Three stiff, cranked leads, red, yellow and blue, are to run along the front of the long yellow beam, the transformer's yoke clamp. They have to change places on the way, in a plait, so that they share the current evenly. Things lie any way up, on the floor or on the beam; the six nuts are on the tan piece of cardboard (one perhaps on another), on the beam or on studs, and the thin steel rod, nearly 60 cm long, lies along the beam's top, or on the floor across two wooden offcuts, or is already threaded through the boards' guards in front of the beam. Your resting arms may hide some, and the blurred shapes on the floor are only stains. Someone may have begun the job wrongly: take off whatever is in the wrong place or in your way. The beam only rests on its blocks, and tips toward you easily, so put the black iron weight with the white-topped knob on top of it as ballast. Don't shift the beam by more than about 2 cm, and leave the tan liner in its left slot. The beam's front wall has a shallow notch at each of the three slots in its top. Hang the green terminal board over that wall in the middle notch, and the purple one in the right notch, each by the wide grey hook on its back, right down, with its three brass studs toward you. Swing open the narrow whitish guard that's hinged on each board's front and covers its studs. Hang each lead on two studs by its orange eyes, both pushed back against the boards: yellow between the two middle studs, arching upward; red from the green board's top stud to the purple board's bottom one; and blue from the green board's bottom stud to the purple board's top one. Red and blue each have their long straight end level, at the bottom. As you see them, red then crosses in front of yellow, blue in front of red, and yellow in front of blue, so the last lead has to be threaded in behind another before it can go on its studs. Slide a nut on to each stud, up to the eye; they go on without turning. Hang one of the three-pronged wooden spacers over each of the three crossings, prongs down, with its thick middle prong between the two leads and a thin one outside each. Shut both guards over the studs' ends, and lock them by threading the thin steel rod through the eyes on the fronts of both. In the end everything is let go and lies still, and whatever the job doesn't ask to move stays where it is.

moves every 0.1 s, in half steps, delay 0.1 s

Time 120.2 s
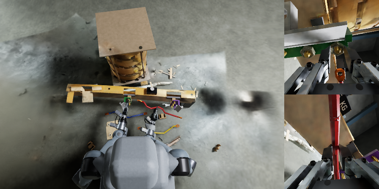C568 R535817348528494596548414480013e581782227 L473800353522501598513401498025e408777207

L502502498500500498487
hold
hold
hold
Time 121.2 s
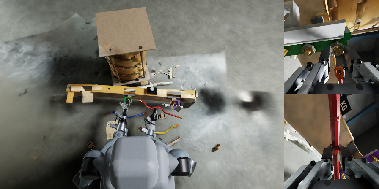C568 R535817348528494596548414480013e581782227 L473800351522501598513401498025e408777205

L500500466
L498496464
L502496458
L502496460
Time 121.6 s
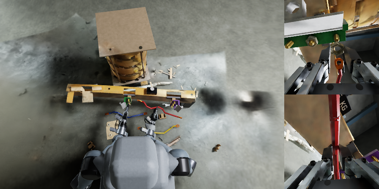C568 R535817348528494596548414480013e581782227 L474800344522501598513401498025e407774200

L500496466
L499494474e510488471
L499496486e513494477
L497496490
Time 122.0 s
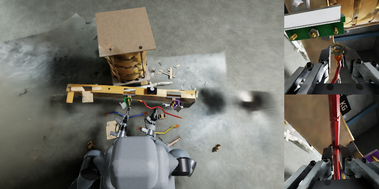C568 R535817348528494596548414480013e581782227 L475800337523501597513401498025e407771195

L495494490
L497494488
L499494488
L499496488
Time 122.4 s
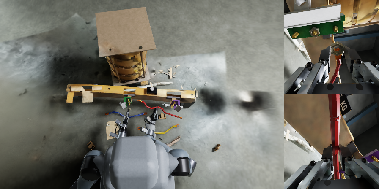C568 R535817348528494596548414480013e581782227 L476800334522501597512401499025e408770192

L499496488e509492480
L496496492e509494484
L494494500
L494494504
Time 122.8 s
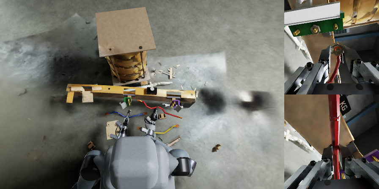C568 R535817348528494596548414480013e581782227 L476801331522501597513401499025e409769189

L496494504
L496496504
L496496504
L496496504
L498496502
L498496502
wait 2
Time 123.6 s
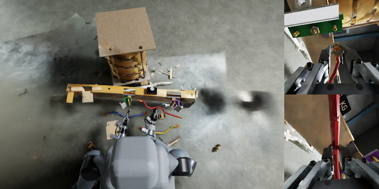C568 R535817348528494596548414480013e581782227 L476800331522501598513401498025e409769189

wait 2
R485498489500492500490
R467494478500482498490
R441488487498476502490
R422482502496474506490e510494497
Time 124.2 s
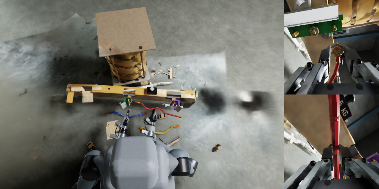C568 R530817345520494598549414485013e584781227 L475800332522501598513401498025e409769189

R423482522500476506490e498502508
R442494531500480504490
R462506534504486500490
R478510531508490496490
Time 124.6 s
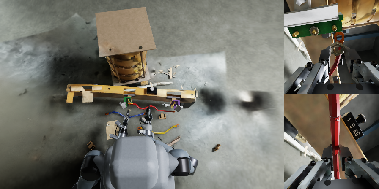C568 R516815349504496600553416494013e584781229 L475800332522501598513401498025e409769189

R491512516504496496490
R498504506e494502498
hold
hold
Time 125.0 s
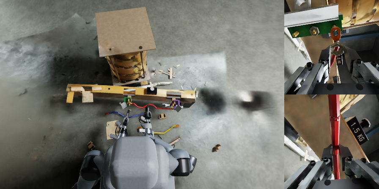C568 R514816352501493600552415493013e583782232 L475800332522501598513401498025e409769189

hold
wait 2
R498500508494498500490
R495502516488498499490
R499494518494498500490
